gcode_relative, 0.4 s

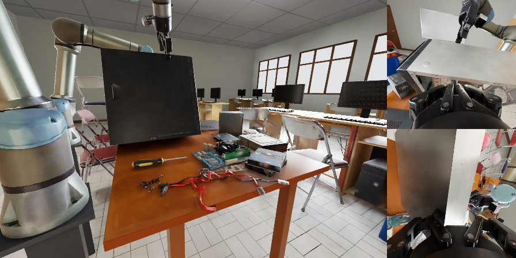R 485 11 460, 31 54 -78, 7 80 59, 82. L 527 139 369, -23 -89 -40, -97 19 13, 0. Camera 82 -757 271, 59 77 -24, 79 -61 0

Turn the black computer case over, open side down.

T1 G91 G1 X4.8 Y20.4 Z1.7 A0.0 B0.0 C0.0 S82.2
T2 G91 G1 X6.1 Y18.6 Z-7.0 A2.3 B5.1 C2.8 S0.5
